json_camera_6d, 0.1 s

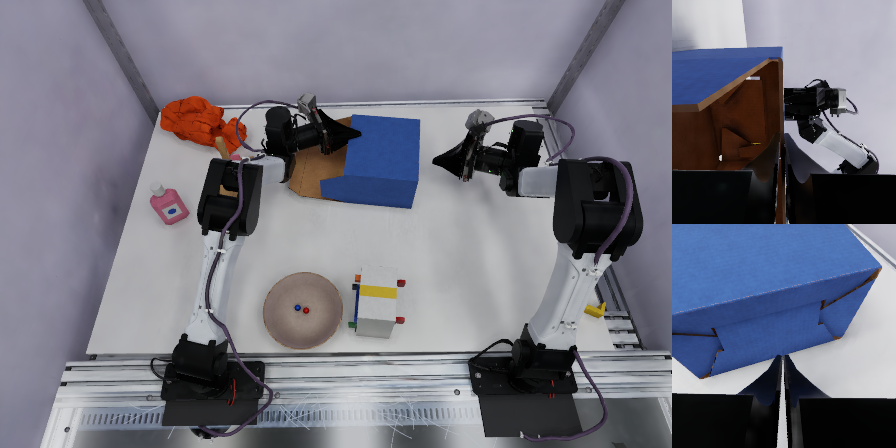R 247 -155 967, -88 -28 38, 44 -79 43, 0. L 46 -222 982, 93 -33 15, -3 -49 -87, 3. Camera 855, -2 -50 -86
{"right": {"position": [0.247, -0.155, 0.967], "rotation": [-0.175, -0.546, -0.819, 0.439, -0.788, 0.432], "gripper": 0.000}, "left": {"position": [0.046, -0.222, 0.982], "rotation": [-0.356, -0.808, 0.469, -0.033, -0.491, -0.871], "gripper": 0.003}}

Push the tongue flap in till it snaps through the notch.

{"right": {"position": [0.255, -0.156, 0.962], "rotation": [-0.175, -0.552, -0.815, 0.438, -0.785, 0.438], "gripper": 0.000}, "left": {"position": [0.047, -0.212, 0.987], "rotation": [-0.316, -0.807, 0.499, -0.018, -0.520, -0.854], "gripper": 0.000}}
